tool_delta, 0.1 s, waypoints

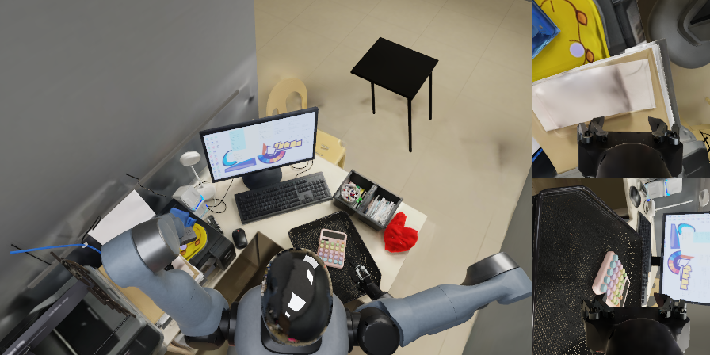R 309 1280 383, -43 42 80, -20 -91 37, 80. L -374 1155 309, -28 94 -19, 54 0 -84, 76. Camera 1400, -1 85 53, 100 1 0

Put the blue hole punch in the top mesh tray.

R501501499500500500499 L500500500500500500499
